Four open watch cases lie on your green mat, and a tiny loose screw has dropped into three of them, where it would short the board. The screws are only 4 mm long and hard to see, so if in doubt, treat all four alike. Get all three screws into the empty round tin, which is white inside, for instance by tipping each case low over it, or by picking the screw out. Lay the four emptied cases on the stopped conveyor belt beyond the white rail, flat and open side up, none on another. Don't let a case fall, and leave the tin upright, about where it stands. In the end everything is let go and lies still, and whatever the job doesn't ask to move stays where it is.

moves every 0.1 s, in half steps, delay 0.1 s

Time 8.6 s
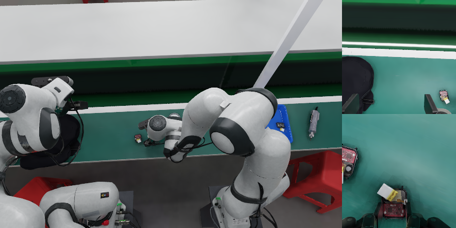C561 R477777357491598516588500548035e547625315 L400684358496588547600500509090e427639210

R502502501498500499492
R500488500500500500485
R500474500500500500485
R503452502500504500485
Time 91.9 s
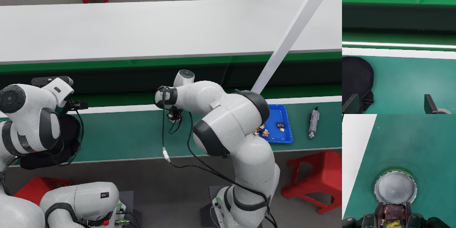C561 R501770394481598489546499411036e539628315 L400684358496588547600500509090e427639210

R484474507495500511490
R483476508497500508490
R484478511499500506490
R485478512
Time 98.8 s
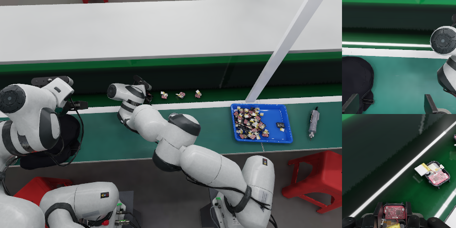C561 R466777437544577546573499432036e503677318 L400684358496588547600500509090e427639210

R503508499
R502504501
R500500500
R500500500503498499514
hold
R500498500502498501513
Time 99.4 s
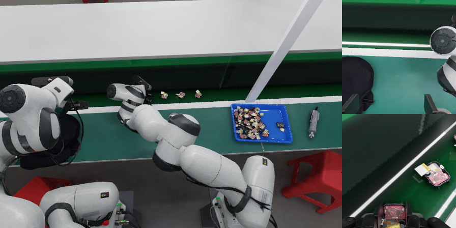C561 R466777437544577547573499432041e503677318 L400684358496588547600500509090e427639210

R498496499500498500507
R491472492502498501512
R485448486502498501513
R481422470502498501514
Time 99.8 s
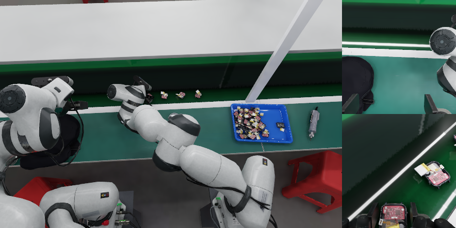C561 R466777437544576547574499432055e503676318 L400684358496588547600500509090e427639210

R483400452500500500506
R498412435
R515434427
R529458426
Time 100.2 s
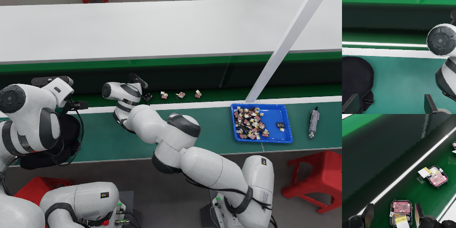C561 R461767434543575549575501433062e502672314 L400684358496588547600500509090e427639210

R537476433
R536482442
R532482449
R526482455
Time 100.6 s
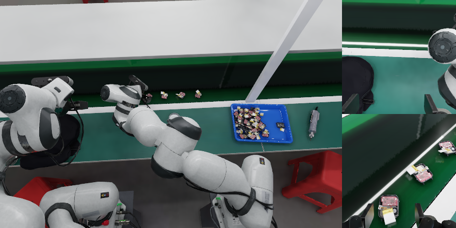C561 R464766428545575548574499432062e502667310 L400684358496588547600500509090e427639210

R523480455
R520480461
R519482462
R518482464
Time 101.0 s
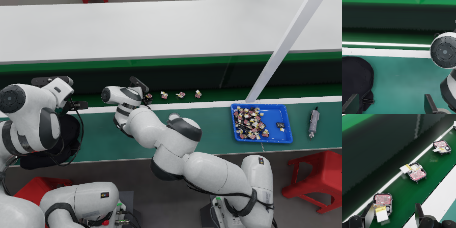C561 R465765426546575548573499432062e502665308 L400684358496588547600500509090e427639210

R517484468
R515484472
R514482473
R513482475
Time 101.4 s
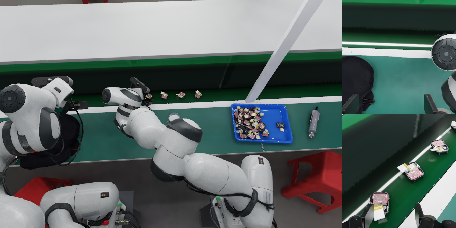C561 R466765425546575548573499432062e502663307 L400684358496588547600500509090e427639210

R510482476
R516486475
R524494477
R528506485
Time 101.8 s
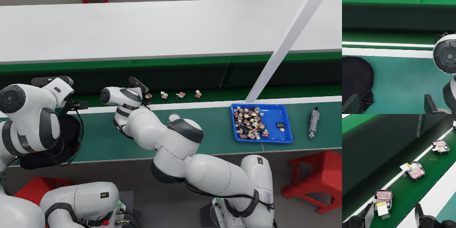C561 R464761423543576549575501433062e503661305 L400684358496588547600500509090e427639210

R528514494
R521516501
R508512505
R499506506
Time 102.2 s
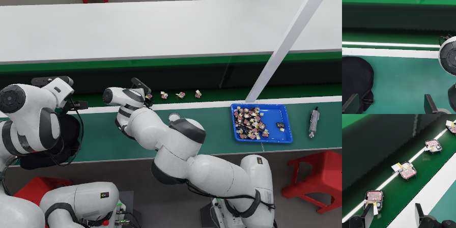C561 R468763421544577547574499432062e504658304 L400684358496588547600500509090e427639210

R493500507
R493500507
R493500507
R493500507
R493500507
R494500506
R497502505
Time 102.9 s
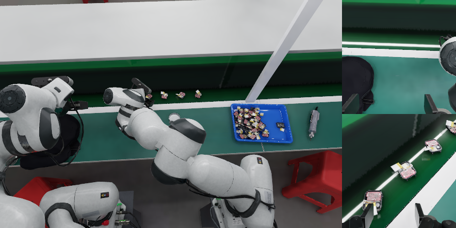C561 R467763421544577547574500433062e504658304 L400684358496588547600500509090e427639210

R500504504
R501506506
R501506503
R502504501
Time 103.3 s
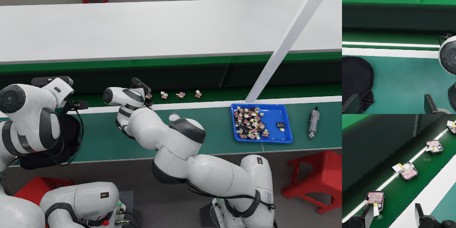C561 R467763422544576548574500433062e504659304 L400684358496588547600500509090e427639210

hold
hold
hold
hold
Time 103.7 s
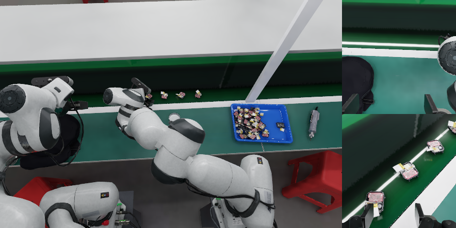C561 R467763422544576548574499433062e503659305 L400684358496588547600500509090e427639210

hold
hold
hold
hold
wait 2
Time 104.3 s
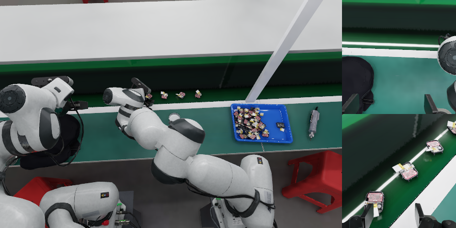C561 R467763422544576548574499433062e503659305 L400684358496588547600500509090e427639210

hold
hold
hold
hold
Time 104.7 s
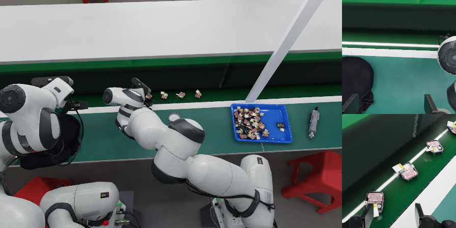C561 R467763422544576548574499433062e503659305 L400684358496588547600500509090e427639210

hold
hold
hold
hold
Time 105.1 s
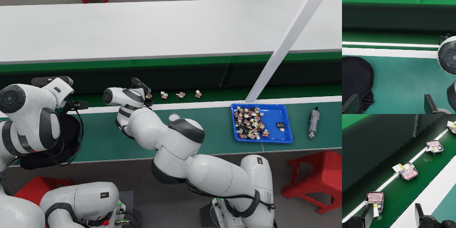C561 R467763422544576548574499433062e503659305 L400684358496588547600500509090e427639210

done
